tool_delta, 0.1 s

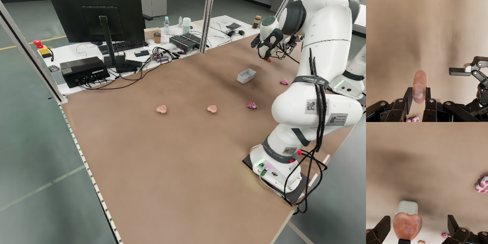R 753 533 1186, -49 77 -41, 73 11 -67, 88. L 672 521 1148, 51 75 42, 58 -66 47, 23. Camera 673, 6 75 66, 100 -8 0

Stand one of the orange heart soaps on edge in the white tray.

R498527502498510483500 L500480483509500499477
